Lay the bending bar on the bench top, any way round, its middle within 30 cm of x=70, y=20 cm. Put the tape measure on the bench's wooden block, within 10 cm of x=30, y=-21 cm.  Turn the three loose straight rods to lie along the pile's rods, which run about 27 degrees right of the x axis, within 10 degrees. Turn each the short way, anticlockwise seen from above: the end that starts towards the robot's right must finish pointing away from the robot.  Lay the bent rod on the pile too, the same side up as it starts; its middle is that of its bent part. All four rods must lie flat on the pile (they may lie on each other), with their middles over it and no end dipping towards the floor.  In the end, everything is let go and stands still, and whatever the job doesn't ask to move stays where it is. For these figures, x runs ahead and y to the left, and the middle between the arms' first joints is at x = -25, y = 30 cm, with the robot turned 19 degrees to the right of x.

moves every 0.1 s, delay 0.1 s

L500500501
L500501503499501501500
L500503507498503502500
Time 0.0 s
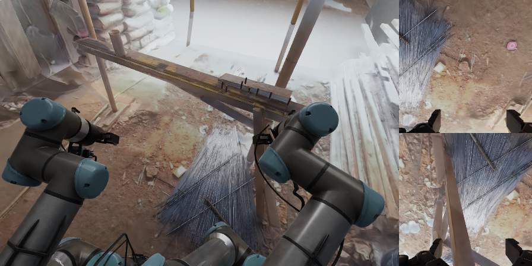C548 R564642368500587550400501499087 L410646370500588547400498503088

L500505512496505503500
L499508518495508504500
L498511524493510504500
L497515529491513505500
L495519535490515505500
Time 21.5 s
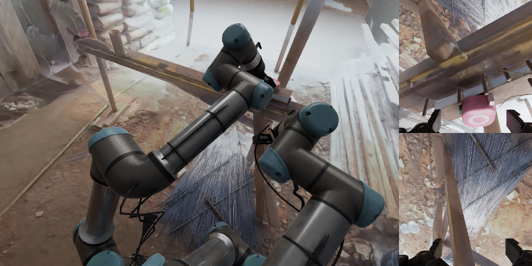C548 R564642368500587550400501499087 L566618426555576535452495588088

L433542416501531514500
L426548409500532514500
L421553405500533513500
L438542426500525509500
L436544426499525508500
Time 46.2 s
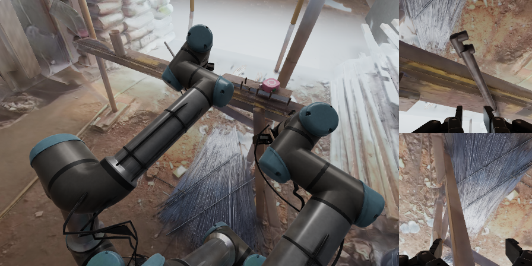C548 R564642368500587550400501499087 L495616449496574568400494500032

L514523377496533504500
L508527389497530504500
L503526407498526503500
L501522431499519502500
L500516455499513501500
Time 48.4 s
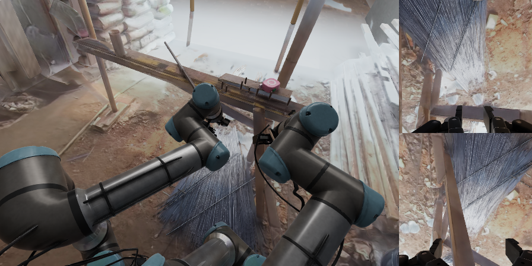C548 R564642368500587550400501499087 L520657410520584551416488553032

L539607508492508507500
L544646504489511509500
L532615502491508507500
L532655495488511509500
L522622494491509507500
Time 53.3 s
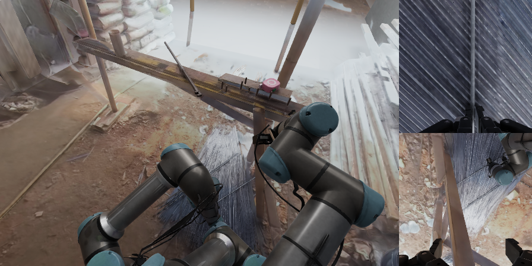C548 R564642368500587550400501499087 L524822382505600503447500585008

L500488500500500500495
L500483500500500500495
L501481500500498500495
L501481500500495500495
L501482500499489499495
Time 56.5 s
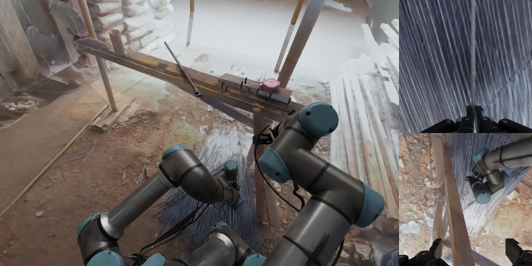C548 R564642368500587550400501499087 L557811405511599503407509534006

L546494532498487499494
L529497520498491500494
L516499511499495500494
L508501505499497500494
L503502502
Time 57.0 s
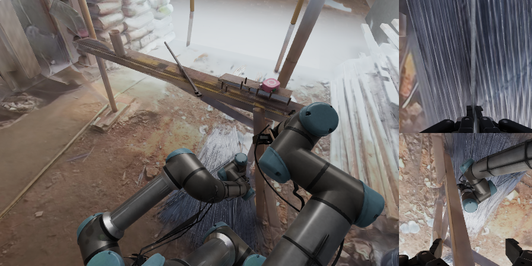C548 R564642368500587550400501499087 L570809415512599503403511522006

L501503500
L500504500
L499504499
L499503499
hold
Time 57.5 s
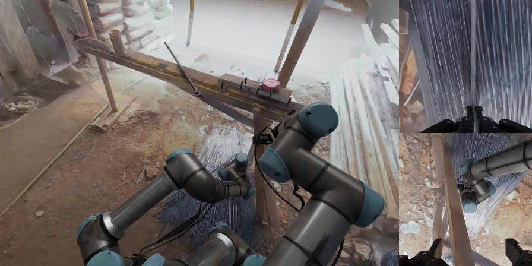C548 R564642368500587550400501499087 L571809415512599503403511521006

hold
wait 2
L500504500
L500509500
L500513500
L501515501
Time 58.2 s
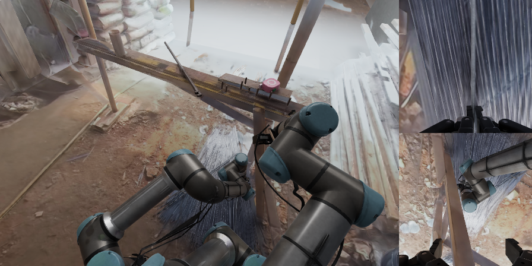C548 R564642368500587550400501499087 L570811415511599502403510521006

L501513501
L501511501
L501509501
L501508501
L501508501
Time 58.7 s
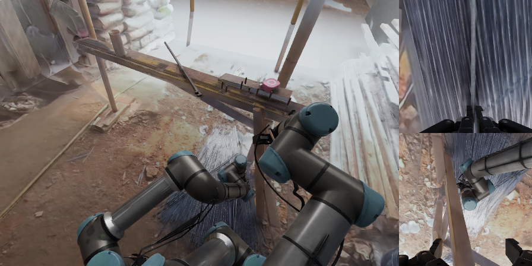C548 R564642368500587550400501499087 L570815415511599502403510521006

L501505501
L501503501
L501501501500500500516
L501500501500500500516
L501499501500500500516
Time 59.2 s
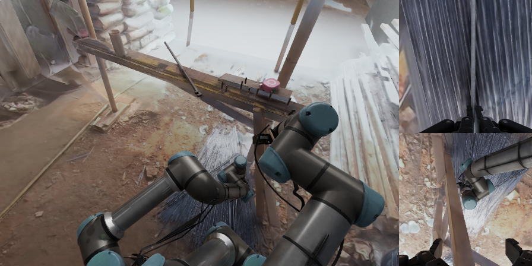C548 R564642368500587550400501499087 L570816415511599502403510521006

L501499500500500500516
L500495500500500500512
L499491500
L498487500
L498483500
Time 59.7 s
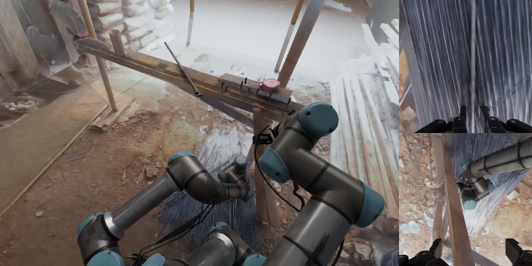C548 R564642368500587550400501499087 L570816415511599502403510521022

L498480500
L498480500
L499484500
L500488500
L500492500
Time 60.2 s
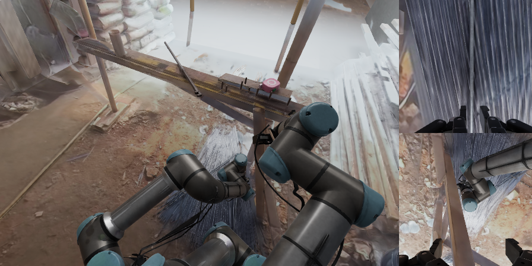C548 R564642368500587550400501499087 L570811415511599502403510521022

L500494500
L500496500
L500497500
L500498500
hold
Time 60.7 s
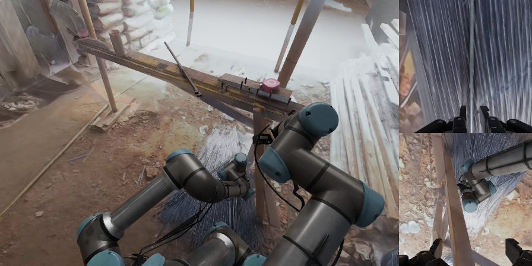C548 R564642368500587550400501499087 L570810415511599502403510521022

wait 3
L496502500501501500500
L482505499501504501500
L461509497501509501500
L437512494501514502500
L414514488501518502500
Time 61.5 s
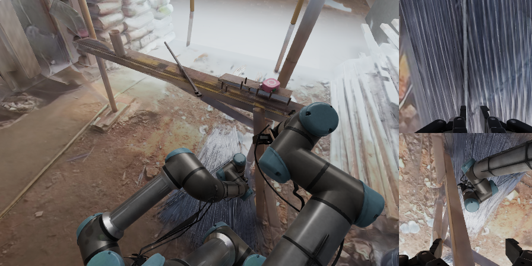C548 R564642368500587550400501499087 L566811415511599503403510524022

L394514481501522502500
L380513474501525502500
L373509467500526502500
L401506472500520502500
L405502468500519502500
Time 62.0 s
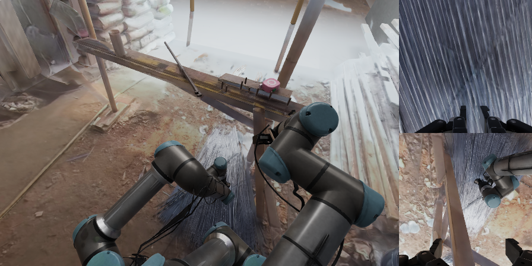C548 R564642368500587550400501499087 L535815409509600501411508545022

L412500467500518502500
L419498467500517501500
L434497472500514501500
L455498480500509501500
L473498488500505500500
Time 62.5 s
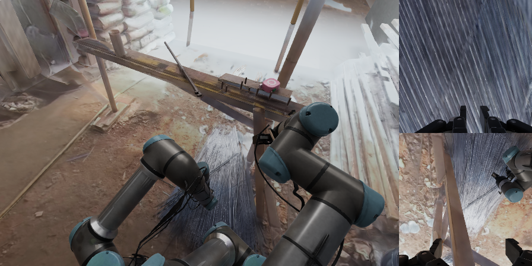C548 R564642368500587550400501499087 L510815399508600500420506560022

L486499493
L494500497
L497500499
hold
hold
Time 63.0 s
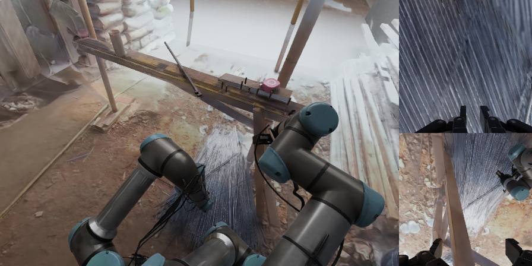C548 R564642368500587550400501499087 L505814397508600499422506563022

hold
L487502498501502501500
L454508493502505501500
L410513484503510501500
L368514470504514501500
L385512472504512501500
L373508460504514502500
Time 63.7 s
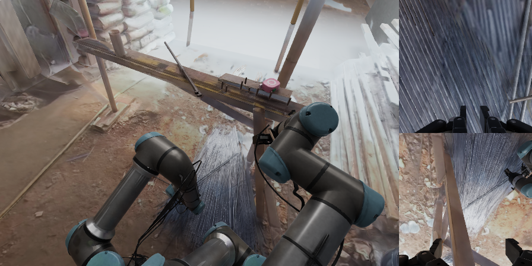C548 R564642368500587550400501499087 L487817394507600501427504568022

L379502453504513502500
L406500461503510502500
L424497465502509502500
L452498477501506502500
L471499485500504501500
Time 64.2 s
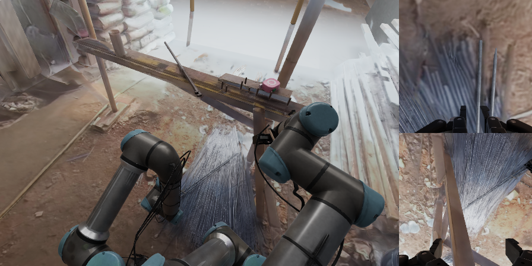C548 R564642368500587550400501499087 L456817382506600504436501577022

L484500491
L492501495
L496501497
L498501498
L499501499
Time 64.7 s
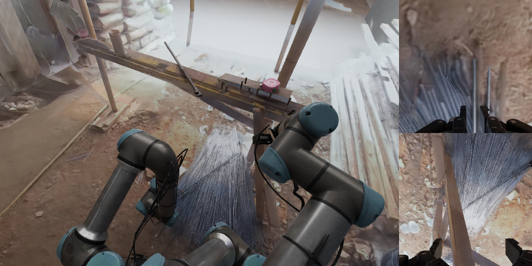C548 R564642368500587550400501499087 L450817380506600504438500578022

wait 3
L501506500
L501511500
L501516500
L502518500
L502517500
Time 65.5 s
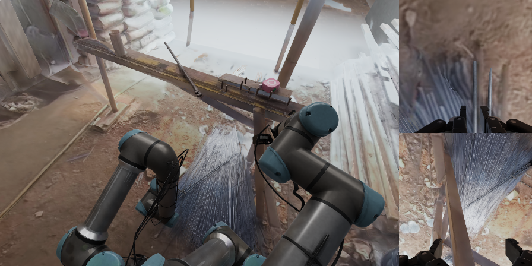C548 R564642368500587550400501499087 L450819379505600504438500578022

L502515501
L502513501
L501511501
L501507501501500500487
L501504502501500500487
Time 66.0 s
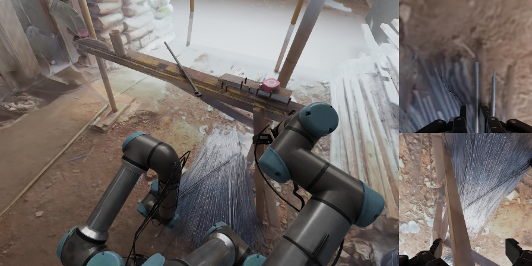C548 R564642368500587550400501499087 L450824379505600504438500578022

L500502503501500500487
L499500504
L498499504500500500485
L498498504500500500492
L498498503500500500492
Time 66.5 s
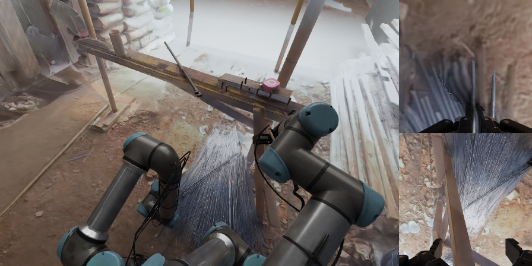C548 R564642368500587550400501499087 L450825379505600504438500578009

L499496503500500500492
L499495498501500500495
L498495492501500500495
L497495486501500500495
L497496482
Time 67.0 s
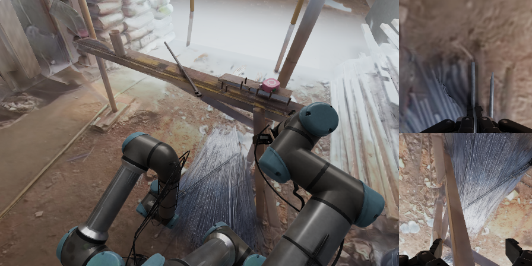C548 R564642368500587550400501499087 L449824379505600504438500578006

L497497480
L496499478
L495499478
L495499477
L495499477
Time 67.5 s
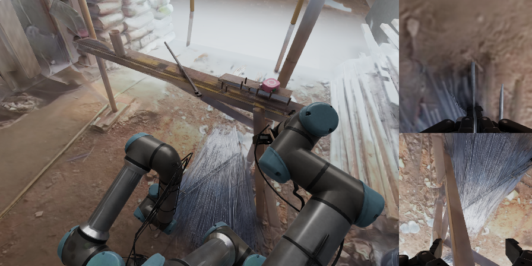C548 R564642368500587550400501499087 L447824373505600504438500578006

L495499477
L495499477499500500495
L495500478
L496500483
L497500484
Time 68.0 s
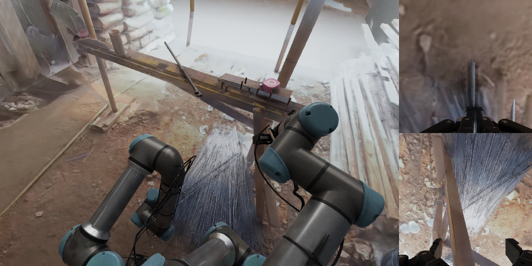C548 R564642368500587550400501499087 L446823366505600504438500578006

L497501485
L498500488
L498501488
L498501488
L499501491
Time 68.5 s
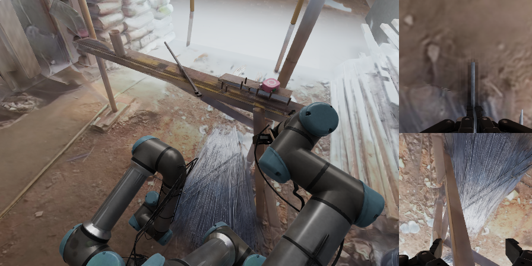C548 R564642368500587550400501499087 L445824362505600503437501578006

L499501493
L500500496
L500500498501500500517
L500499499501500500517
L500499500501500500517
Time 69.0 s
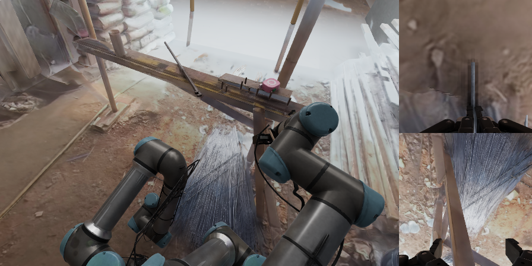C548 R564642368500587550400501499087 L444824360505600503437501578006

L501499500500500500517
L500494500500500500512
L500490500
L500485500
L500482500
